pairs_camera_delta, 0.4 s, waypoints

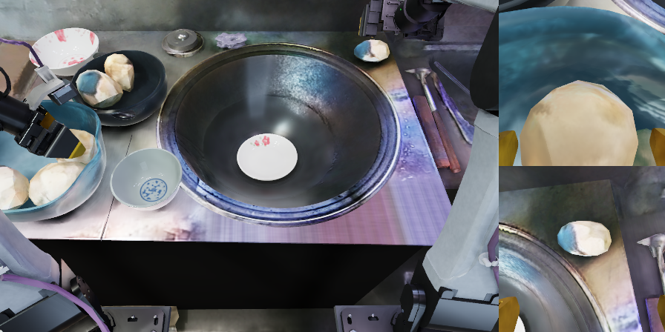R 302 -284 679, 9 -11 99, 99 10 -8, 93. L -342 -47 618, 53 36 77, 69 35 -64, 85. Camera 544, -1 -57 -82

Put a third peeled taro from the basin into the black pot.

R: grip=+1 | L: position x=-2 y=-1 z=+0 rotation rx=+0.3 ry=-0.2 rz=+0.1 grip=-39
